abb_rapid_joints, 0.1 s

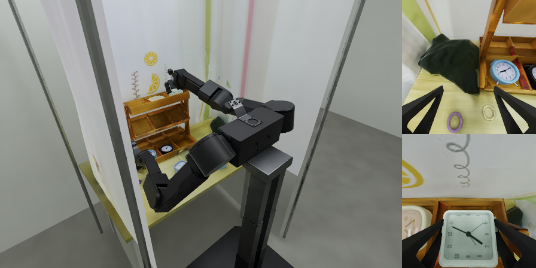R joints -80 0 26 -27 -22 -16 72, 862 -165 388, 54 -5 -84, -9 -100 0, 84. L joints 31 -16 -26 67 26 14 -38, 732 224 110, 79 -2 -61, -3 -100 0, 97. Torso joints 40. Base. Camera -350 650 1045, 62 -54 -56, -65 -76 0
T_ROB_R: MoveAbsJ [-80.1,0.4,25.7,-27.4,-22.1,-16.3,72.3], vmax, fine, tool0;
T_ROB_R: g_MoveTo 83.8;
T_ROB_L: MoveAbsJ [30.7,-16.1,-25.6,67.3,25.5,14.3,-38.3], vmax, fine, tool0;
T_ROB_L: g_MoveTo 97.0;
Set_torso [40.0];
Set_base [0.0,0.0,0.0];

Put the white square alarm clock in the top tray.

T_ROB_R: MoveAbsJ [-80.1,0.4,25.7,-27.0,-22.1,-16.3,72.2], vmax, fine, tool0;
T_ROB_R: g_MoveTo 62.2;
T_ROB_L: g_MoveTo 97.6;
